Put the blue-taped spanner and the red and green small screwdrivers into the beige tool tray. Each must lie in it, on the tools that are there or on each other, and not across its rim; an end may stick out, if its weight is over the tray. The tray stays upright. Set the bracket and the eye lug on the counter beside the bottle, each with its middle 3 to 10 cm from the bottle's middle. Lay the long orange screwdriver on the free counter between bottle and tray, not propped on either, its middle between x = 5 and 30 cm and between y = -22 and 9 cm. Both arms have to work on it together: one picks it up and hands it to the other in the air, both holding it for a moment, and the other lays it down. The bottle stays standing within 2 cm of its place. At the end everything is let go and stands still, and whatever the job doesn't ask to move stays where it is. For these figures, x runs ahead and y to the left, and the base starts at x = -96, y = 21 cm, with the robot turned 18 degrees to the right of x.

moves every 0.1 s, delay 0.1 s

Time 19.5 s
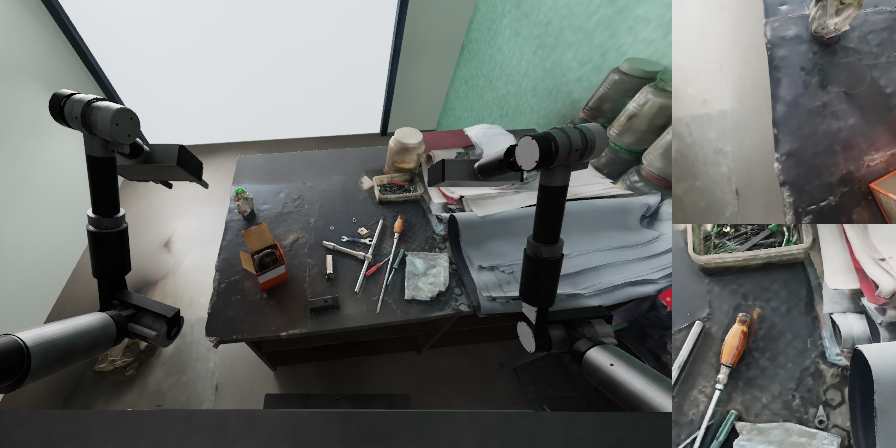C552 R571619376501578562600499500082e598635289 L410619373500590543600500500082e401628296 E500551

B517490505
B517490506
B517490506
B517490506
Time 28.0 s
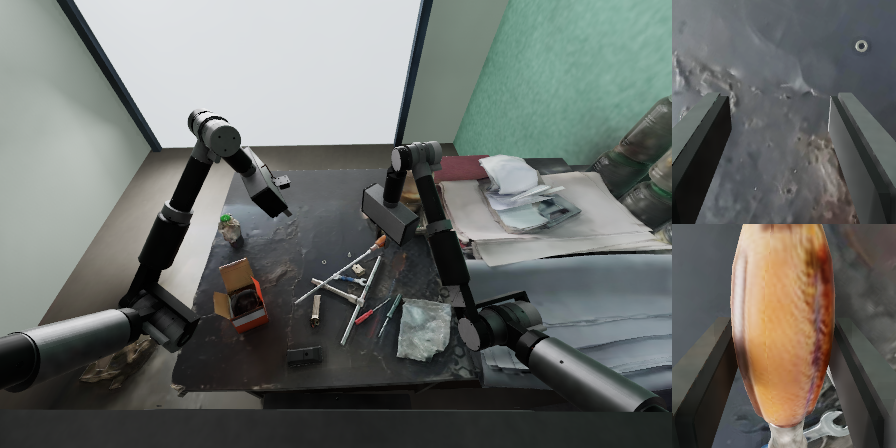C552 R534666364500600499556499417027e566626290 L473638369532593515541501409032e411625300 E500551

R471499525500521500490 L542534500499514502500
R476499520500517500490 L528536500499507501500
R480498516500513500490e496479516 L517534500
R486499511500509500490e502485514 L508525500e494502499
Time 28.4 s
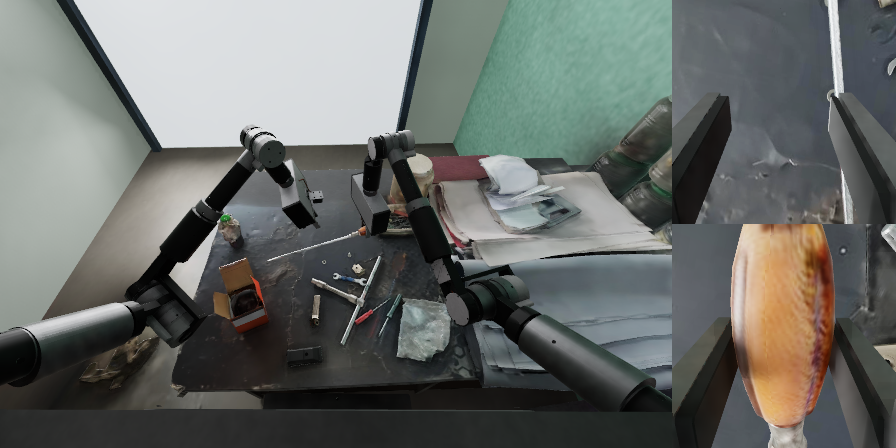C552 R522666373500600499530499405027e560616297 L489651370534594508523500403032e414622303 E500551

R494499508501505499490 L505517499e490499502
R497499504 L500508501
L499502500
hold
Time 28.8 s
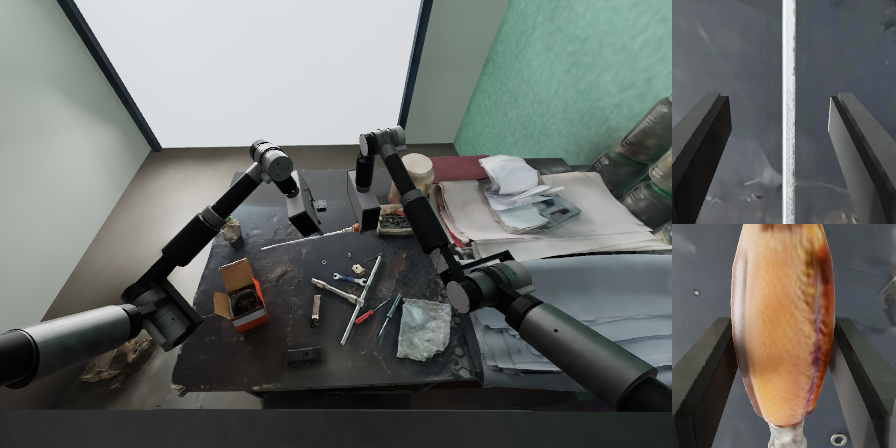C552 R520666376501600500523500403027e560612300 L490658369533594507523499403032e412623302 E500551

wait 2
L503507500
L505514500
L506518500
L506521500e497501500
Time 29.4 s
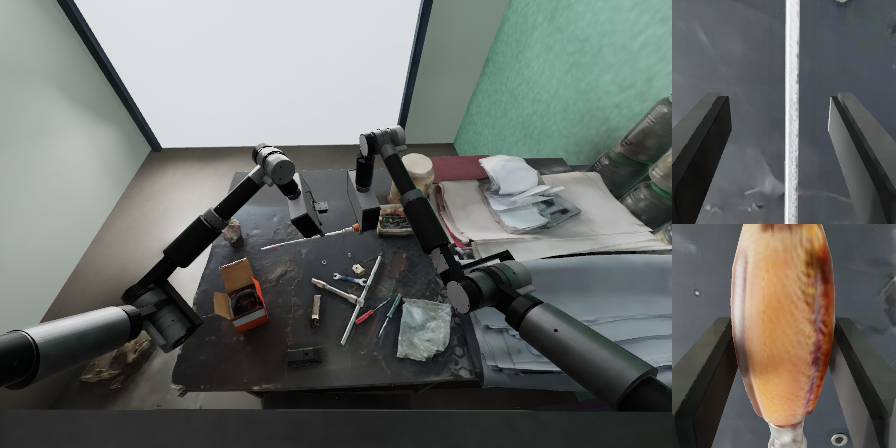C552 R520666376501600500523500403027e560612300 L492661370534594508524500403032e412624301 E500551

L505517499e495499502
L502511499
L501505500
hold
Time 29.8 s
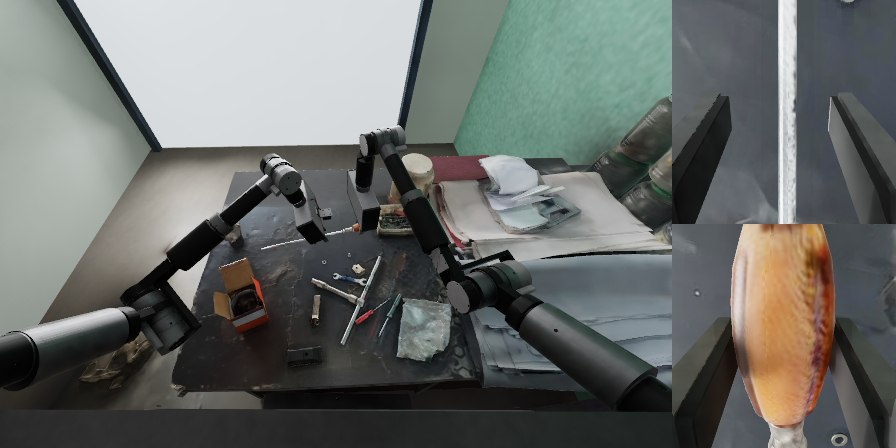C552 R520666376501600500523500403027e560612300 L494667370533594508523500403032e411624301 E500551

hold
hold
L500500499500500501469
L500500500500500501469
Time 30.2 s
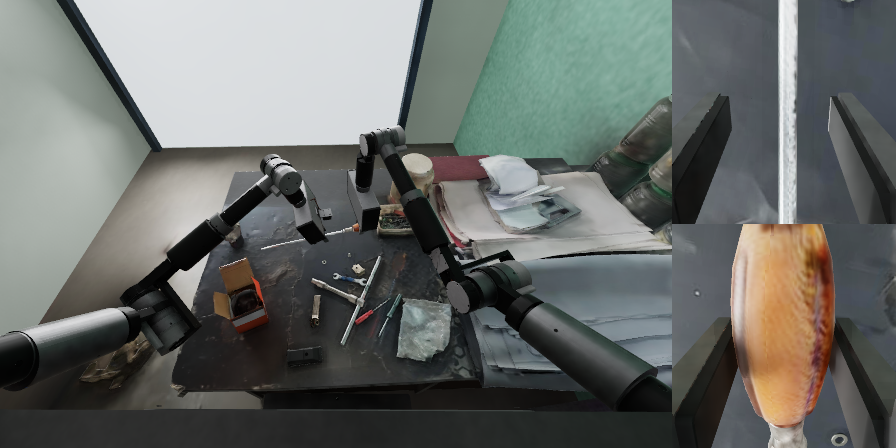C552 R520666376501600500523500403027e560612300 L494667370533594508523500403019e411624301 E500551

L501499500500500500494
L500500500500500500495
L500500500500500500495
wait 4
R500500500500500500520
R500499500500500500520
R500499500500501500510
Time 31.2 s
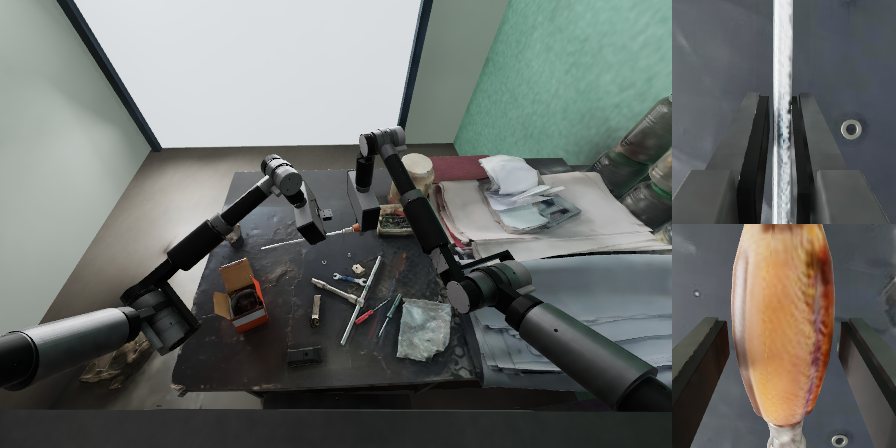C552 R520666376501600500523500403041e560612300 L494668370533594508523500403006e411624301 E500551

hold
hold
hold
R500488500500497500500
R500477500499493500500
